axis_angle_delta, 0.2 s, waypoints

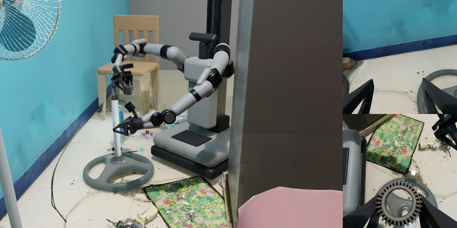R 412 -180 530, 7 66 -75, 100 -8 2, 45. L 612 -37 409, 48 -84 -26, -87 -48 -7, 60. Camera 1560 1132 1021, -71 -62 -34, -66 75 0

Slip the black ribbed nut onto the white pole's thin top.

right position: 0.3 -2.5 3.0; rotation: 0.57 0.13 -0.81 6.1; gripper: 0.0
left position: 0.0 0.0 0.0; rotation: -0.28 0.26 -0.92 0.1; gripper: 6.2
